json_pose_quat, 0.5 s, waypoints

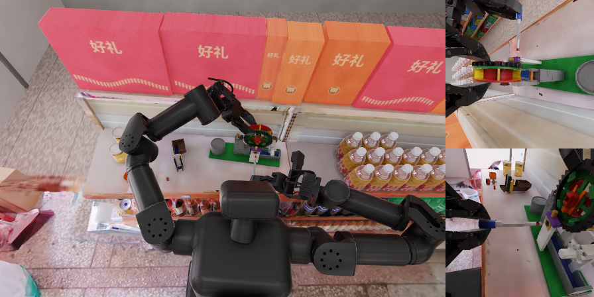R 291 -59 105, 31 66 -68, -5 -70 -71, 18. L 479 -37 220, -5 -68 -73, 100 -7 0, 42. Camera -167 46 1088, 53 3 -85, 8 -100 1
{"right": {"position": [0.291, -0.059, 0.105], "rotation": [0.376, -0.913, 0.085, -0.133], "gripper": 0.018}, "left": {"position": [0.479, -0.037, 0.220], "rotation": [0.253, 0.680, 0.633, -0.269], "gripper": 0.042}}

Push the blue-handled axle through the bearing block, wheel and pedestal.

{"right": {"gripper": 0.004}, "left": {"position": [0.478, -0.038, 0.213], "rotation": [0.247, 0.681, 0.636, -0.265], "gripper": 0.031}}
